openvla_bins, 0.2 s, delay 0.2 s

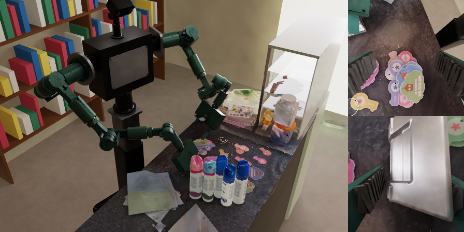R 116 290 1799, 50 78 38, -48 61 -64, 55. L 131 90 1897, -50 82 29, -59 -56 57, 79. Base. Camera 1281, 0 -83 -56

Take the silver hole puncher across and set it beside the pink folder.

128 121 122 128 128 128 111 128 128 128 128 128 128 255 128 128 128
